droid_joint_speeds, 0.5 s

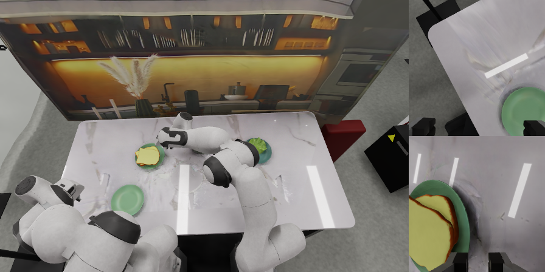R joints 19 50 15 -89 24 142 40, 593 196 68, -10 44 -89, 22 -87 -45, 17. L joints 35 -18 26 -150 10 134 37, 206 582 245, 0 0 -100, 87 -50 0, 78. Camera -94 -4 1219, 55 -1 -84, -5 -100 -2

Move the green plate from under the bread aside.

[0.01, -0.01, -0.01, -0.02, 0.00, 0.01, 0.00, 0.78, 0.00, 0.01, 0.00, 0.00, 0.00, 0.00, 0.00, 0.00]
